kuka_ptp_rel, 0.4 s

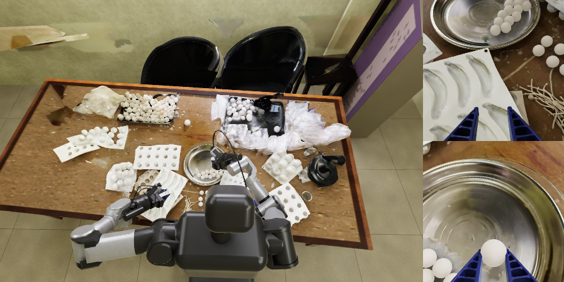R joints -41 -13 26 -79 -36 57 -107, 505 38 84, 47 55 -69, 76 -64 1, 24. L joints 39 90 -5 -118 -5 -18 34, 276 298 135, 54 -58 -61, -73 -68 0, 31. Camera -90 9 1426, 48 3 -88, 1 -100 -2

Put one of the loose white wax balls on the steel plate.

R: PTP_REL {A1 -3.63, A2 0.17, A3 5.78, A4 11.08, A5 -3.99, A6 -9.45, A7 -0.75}
R: GRIP(17.6)
L: GRIP(30.3)
